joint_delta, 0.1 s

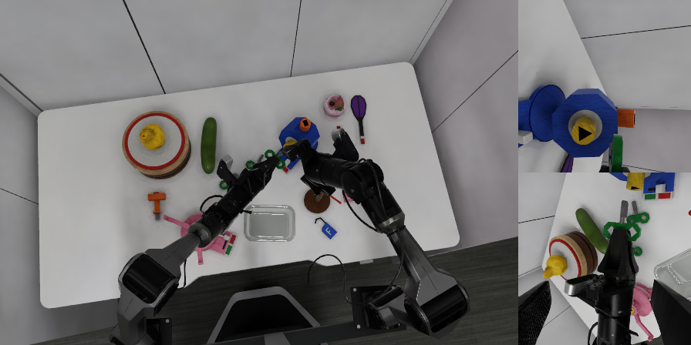R joints 23 85 -80 16 56 69, 341 -121 301, 44 43 -78, -65 -45 -61, 77. L joints -44 113 -63 7 -33 -86, 392 -76 169, 65 -71 -27, 9 -28 96, 6. Camera 65 2 1257, 27 -3 -96, -13 -99 0

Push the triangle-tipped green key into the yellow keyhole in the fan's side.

R500500500500500500501 L508541472519532413494
